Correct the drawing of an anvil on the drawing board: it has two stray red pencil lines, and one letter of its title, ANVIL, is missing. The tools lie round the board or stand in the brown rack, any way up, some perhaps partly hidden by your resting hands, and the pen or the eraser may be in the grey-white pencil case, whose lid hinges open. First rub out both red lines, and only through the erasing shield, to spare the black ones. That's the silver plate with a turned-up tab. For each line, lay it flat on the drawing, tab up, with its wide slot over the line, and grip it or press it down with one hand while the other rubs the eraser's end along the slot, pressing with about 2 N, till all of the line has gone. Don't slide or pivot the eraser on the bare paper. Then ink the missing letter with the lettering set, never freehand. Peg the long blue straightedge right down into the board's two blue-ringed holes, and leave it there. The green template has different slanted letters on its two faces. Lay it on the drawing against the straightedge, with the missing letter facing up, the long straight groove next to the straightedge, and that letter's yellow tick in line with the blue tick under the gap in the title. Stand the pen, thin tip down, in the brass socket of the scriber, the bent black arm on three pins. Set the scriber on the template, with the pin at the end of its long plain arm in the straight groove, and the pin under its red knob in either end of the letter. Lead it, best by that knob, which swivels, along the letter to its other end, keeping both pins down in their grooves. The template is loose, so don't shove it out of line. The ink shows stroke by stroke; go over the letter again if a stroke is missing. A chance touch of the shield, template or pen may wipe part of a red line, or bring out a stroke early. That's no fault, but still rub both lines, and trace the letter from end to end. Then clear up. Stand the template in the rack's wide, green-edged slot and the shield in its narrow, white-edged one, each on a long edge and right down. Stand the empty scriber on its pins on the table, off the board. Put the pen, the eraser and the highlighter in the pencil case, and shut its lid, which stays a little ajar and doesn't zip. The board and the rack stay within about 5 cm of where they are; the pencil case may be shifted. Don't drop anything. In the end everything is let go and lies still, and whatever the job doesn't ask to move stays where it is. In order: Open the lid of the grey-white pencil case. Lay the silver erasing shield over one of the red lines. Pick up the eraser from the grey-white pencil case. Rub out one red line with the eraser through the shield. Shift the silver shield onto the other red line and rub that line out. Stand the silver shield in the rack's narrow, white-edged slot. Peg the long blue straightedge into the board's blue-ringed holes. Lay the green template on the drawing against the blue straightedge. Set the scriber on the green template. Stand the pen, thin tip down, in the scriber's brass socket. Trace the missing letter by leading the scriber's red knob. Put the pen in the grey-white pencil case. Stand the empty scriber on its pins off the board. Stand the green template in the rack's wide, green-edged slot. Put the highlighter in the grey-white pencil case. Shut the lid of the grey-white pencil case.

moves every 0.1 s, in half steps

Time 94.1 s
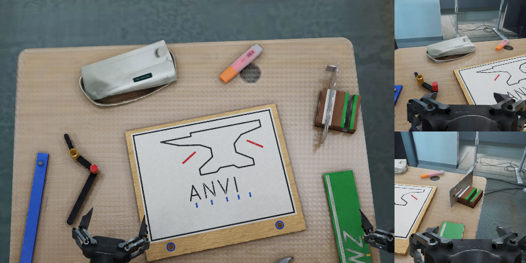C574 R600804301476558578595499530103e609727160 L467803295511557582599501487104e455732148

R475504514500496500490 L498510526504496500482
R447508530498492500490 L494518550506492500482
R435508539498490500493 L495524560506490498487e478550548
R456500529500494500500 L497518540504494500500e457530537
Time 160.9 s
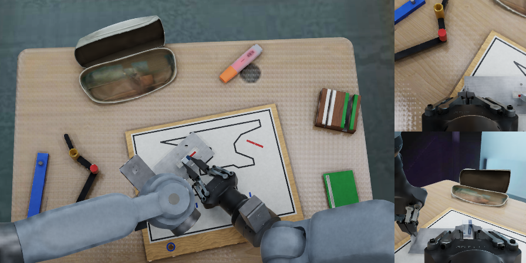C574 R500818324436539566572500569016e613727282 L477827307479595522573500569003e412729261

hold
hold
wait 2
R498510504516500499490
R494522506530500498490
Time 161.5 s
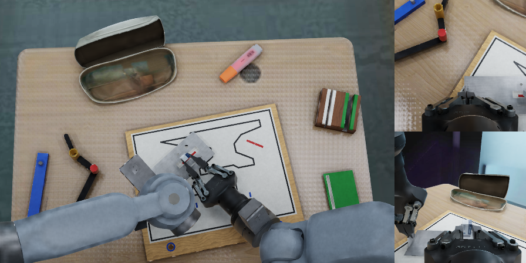C574 R499818326436533569572495569016e612729281 L477827307479595522573500569003e412728261

R498532498518500497490
R504528498e498528474
R511510511e516514475
R521506512
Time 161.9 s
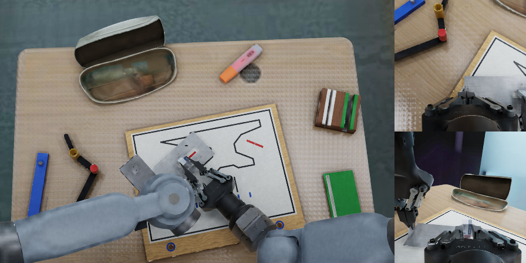C574 R499822325435530570572491569016e610734277 L477827307479595522573500569003e412728261

R527504516
R527504518
R528504522e521500486
R530504524e524502482
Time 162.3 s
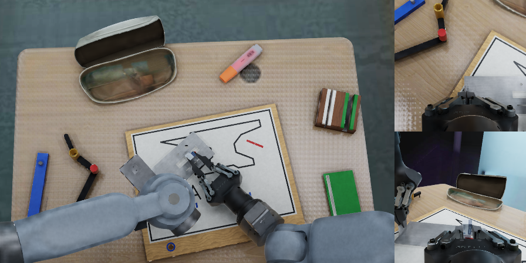C574 R503822328436530570572491569016e613734275 L477827307479595522573500569003e412728261

R511504509
R491504493
R483504485
R475504480e495518484
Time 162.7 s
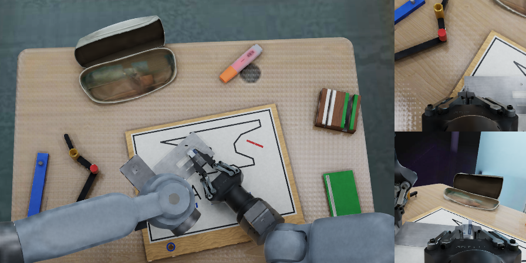C574 R503822329437529572573489568016e613735274 L477827307479595522573500569003e412728261

R472504474e495520482
R472504470
R484506479487498511490
R497506490478498520490
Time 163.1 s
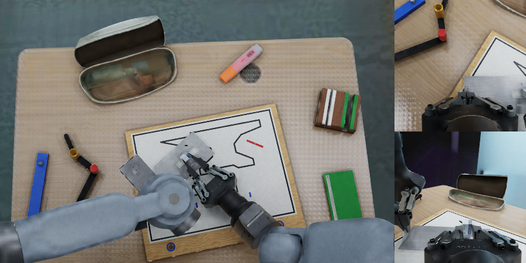C574 R500822327435529570573498568016e613737271 L477827307479595522572500569003e412728261

R512506501483498517490
R521504510489500511490e526502474
R525504516494500506490e526504472
R529504516
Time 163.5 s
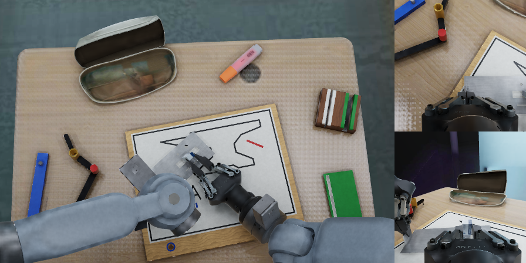C574 R502822327431529567571508570016e617737268 L477827307479595522572500569003e412728261

R527504518
R525504520
R511504511e507508483
R498504502e502516476
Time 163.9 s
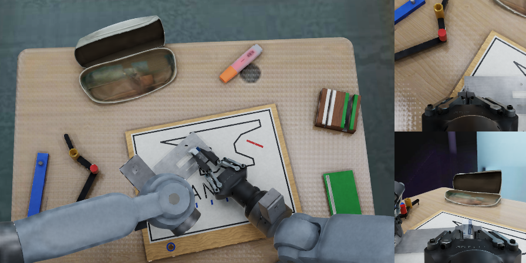C574 R505822330432529567572508569016e619737266 L477827307479595522572500569003e412728261

R483504485
R478504478
R472504472
R468504467
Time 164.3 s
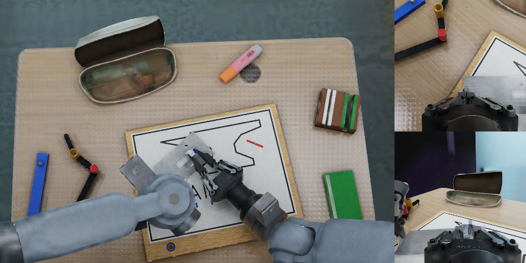C574 R502822329433529568573507568016e619739264 L477827307479595522572500569003e412728261

R484488479505498492490e505506484
R503472492511498485490e519494487
R527458518507502492490
R539454537
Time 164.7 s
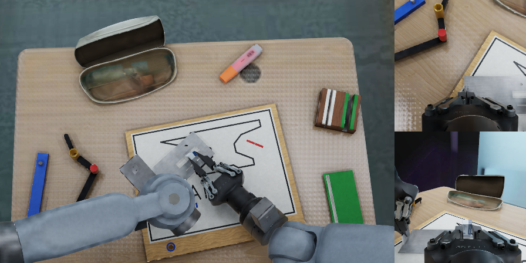C574 R505817328435531569573500569016e621737263 L477827307479595522572500569003e412728261

R526468532
R505486512
R494496498
R496498498
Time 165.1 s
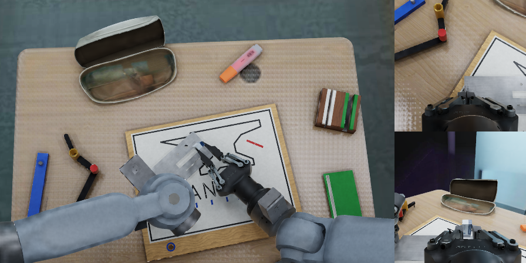C574 R507815331435530570573499568016e624735263 L477827307479595522572500569003e412728261

R496498498
hold
hold
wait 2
R512482499502492496490 L509484509500508500498
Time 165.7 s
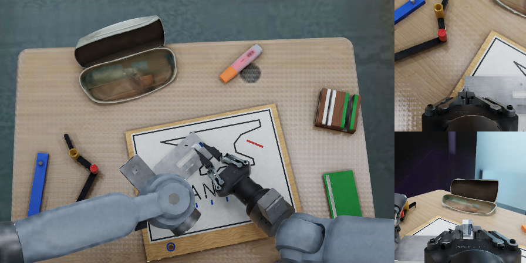C574 R507814331434531569572499570016e625733263 L477827307479595522573500568003e412728262

R523466494503484492490 L517470517500516500498
R544468495503476486490 L527472536500526500498
R551480488503468484490 L534486547500532500498e513474539
R561488491505468482490 L534494553502534500498e515472541
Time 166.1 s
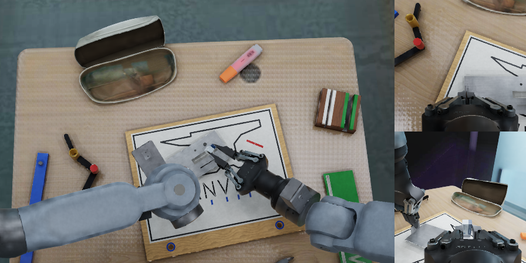C574 R515809328425536555556492582016e635722264 L484824314485596525586500552003e414725267

R561490493505468482490 L528492556504536502498
R559488491503468482490e541448485 L530492553502534502498
R563488493503468482490e537452483 L532494553502534500498
R561486495505468484490 L530494555502536500498
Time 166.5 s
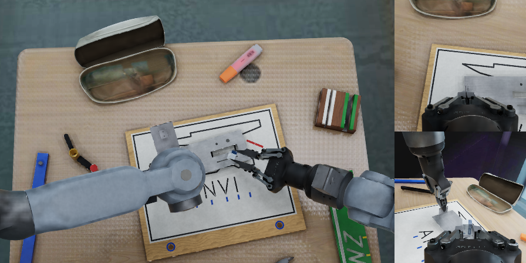C574 R526807324418545536532484593016e642711262 L491823323492596528596500527003e417721273

R560488501505468482490 L528494554502534502498
R558492501505470482490 L530492555502534500498
R554492502505470482490 L530492557502534500498
R546496500505470482490 L526494556502534502498
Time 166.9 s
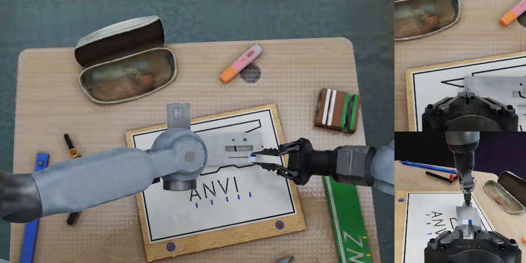C574 R536805323418554517507479598016e645704263 L498823333500596530600500500003e421718278

R542496507505470482490 L530492557502534502498
R536498507503468482490 L528492556502534502498
R529498510505468482490 L528492556502534500498
R521498512505468482490e484500525 L526496554502534500498
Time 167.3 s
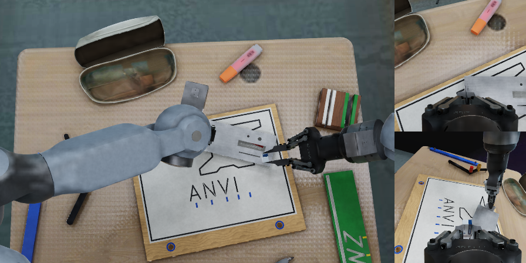C574 R542805322424564499480478595016e643700268 L506822343509595528596499473003e426714284

R519502514505466482490e480504530 L524498554502532502498
R508500521505468484490 L513512537502520502498
R506504521505468482490 L502526524502508500498e524482522
R500504522505466482490 L495522508e517476519
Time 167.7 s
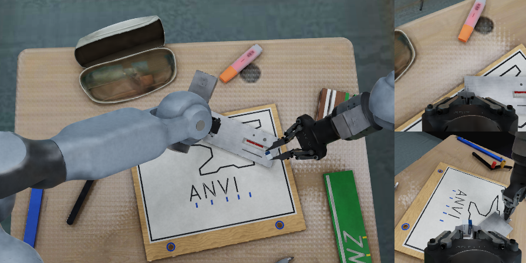C574 R543806324434574483454479586016e637700276 L509826348512595527592499461003e430711288

R496506522503466482490 L493502509
R490508527503466482490 L497492510
R488510529505466482490 L500496506
R486508529505468482490 L500496504e511472515
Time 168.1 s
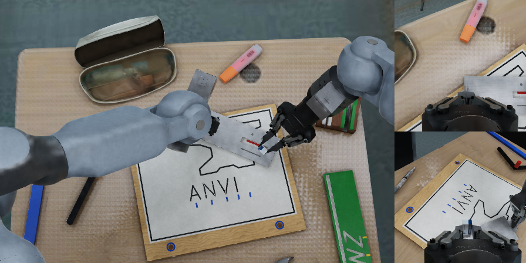C574 R540807328451582470431484571016e624700288 L509827348512595527592499461003e431709290

R486508529505468482490 L500496504e513468519
R486510529505468482490e424514544 L499494508
R484510529503468482490e421514540 L500496504
R482512527503470484490
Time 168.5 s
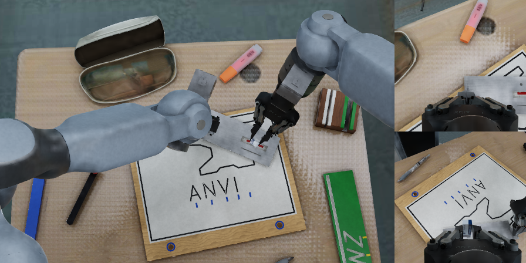C574 R536809332470587462414492551016e609702297 L509826349512595528592500461003e433705292

R484516527503470482490 Le509480511
R494522522503478486490 Le511476513
R497526516503488492490 L500494504
R509522509 L502496502
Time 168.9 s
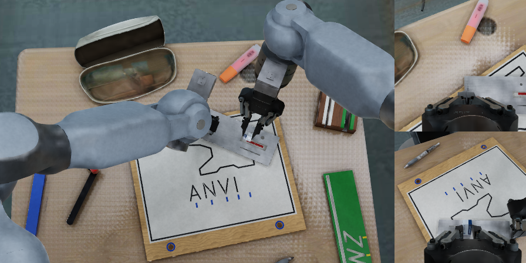C574 R533812336482590461408498538016e596703302 L509826349512595528592500461003e434702293

R506520500
R506520500
R504520498 Le509484509
R504520498 Le511480511
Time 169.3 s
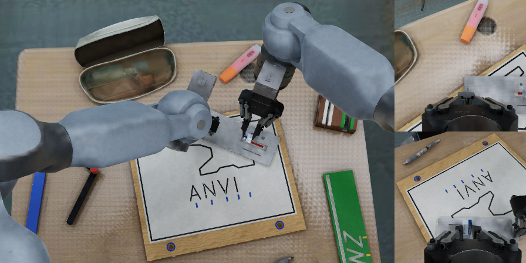C574 R533815336482590461408499538016e594705302 L509826349512595528592500461003e435701294

R504520500 L500496502
R504520500e490502501
R504514498e494498502
R506504500
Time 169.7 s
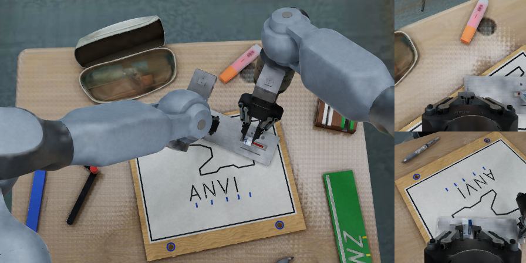C574 R534819335483590460408499538016e593706302 L509826349512595528592500461003e435700295

R502498504
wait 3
L502506502
L504512504500498502498
L504512502
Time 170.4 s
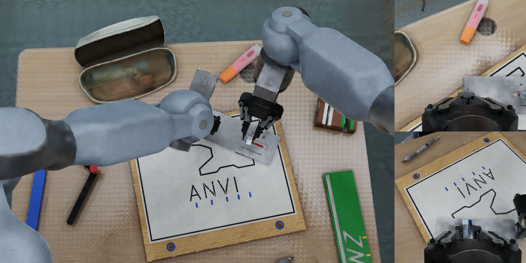C574 R534818336483590460408499538016e593705302 L509827349511595528592500461003e436701295

L502508500
L498504502
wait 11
R502512504497500490490
R503522510492502479490
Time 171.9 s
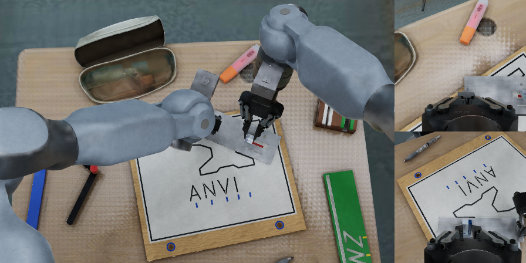C574 R534819336487590459408504538016e590706303 L510827350511595528592500462003e437701295

R498524506493502485490
R504520504
R520512498
R519506487
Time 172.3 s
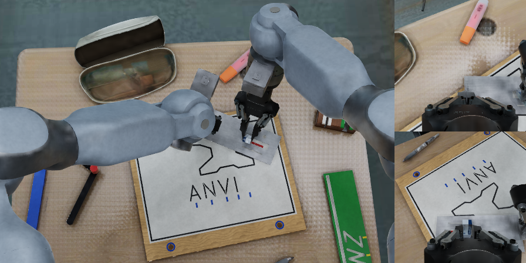C574 R534822337490590457408508539016e583709303 L510827350511595528592500462003e437701295

R525504484
R529504482
R531504482
R531504484
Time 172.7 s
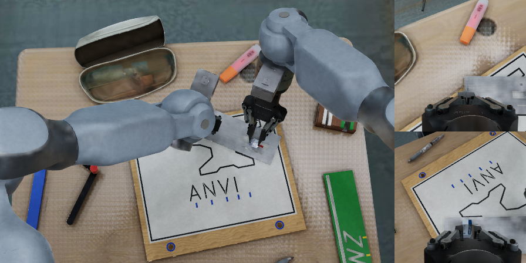C574 R538822335489590457408508539016e588708302 L510827350511595528592500462003e437701295

R512504495
R496504506
R485504511
R479504512
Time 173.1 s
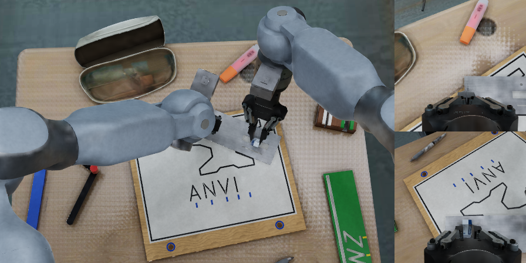C574 R538822335492590457408510538016e587708303 L510827350511595528592500462003e437701295

R475504512
R469504512 L500502498
R482506505507502517490 L500502496
R496506496512502529490 L503502492
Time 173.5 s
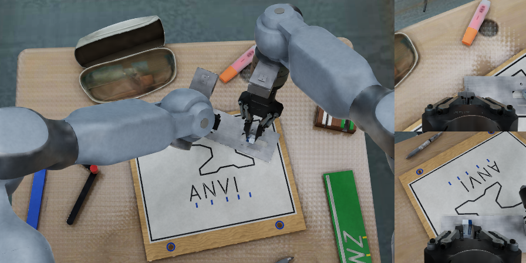C574 R536822337490590458407507537016e585708303 L509827351511595529593501462003e437701295

R505504488510502527490e583484487 L503502492
R509502485507500517490 L503502492
R516504481504498506490 L503502492
R520504477 L503502492
